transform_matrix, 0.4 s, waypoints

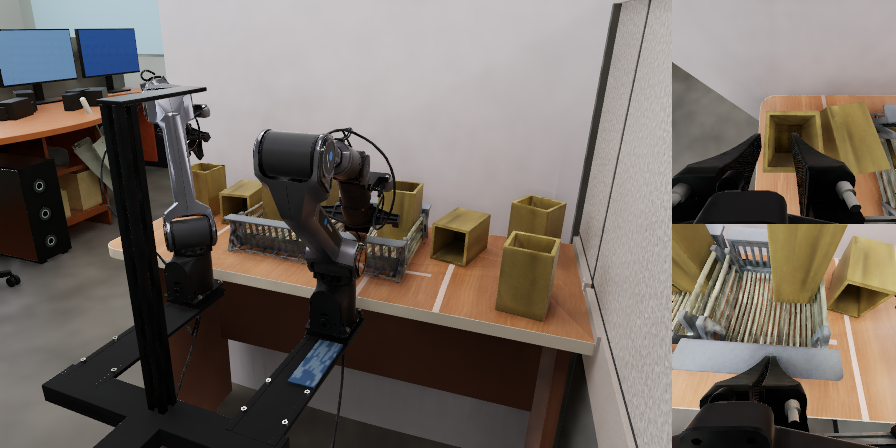R 184 -142 99, 56 4 -83, 7 -100 -1, 0. L 408 444 172, 51 -3 -86, -3 -100 1, 37. Camera -770 -462 515, 87 35 -36, 37 -93 0
right matrix: 0.828 0.065 0.557 0.184 0.051 -0.998 0.041 -0.142 0.558 -0.005 -0.830 0.099; gripper: 0.000
left matrix: 0.860 -0.025 0.510 0.408 -0.015 -1.000 -0.025 0.444 0.511 0.014 -0.860 0.172; gripper: 0.037

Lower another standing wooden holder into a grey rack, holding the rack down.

right matrix: 0.786 0.066 0.615 0.197 0.052 -0.998 0.040 -0.143 0.616 0.001 -0.787 0.103
left matrix: 0.852 -0.035 0.522 0.410 -0.032 -0.999 -0.015 0.460 0.522 -0.004 -0.853 0.168; gripper: 0.038
